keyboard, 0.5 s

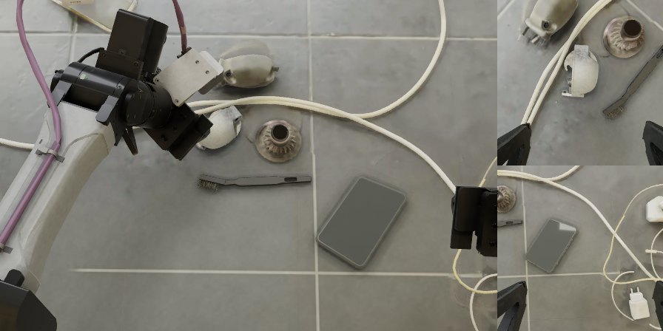R 288 637 157, 3 89 46, 100 -1 -5, 90. L -94 767 329, 33 90 28, 67 -1 -74, 80. Camera 949, 0 95 31, 100 0 0

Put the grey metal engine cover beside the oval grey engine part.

L> r1
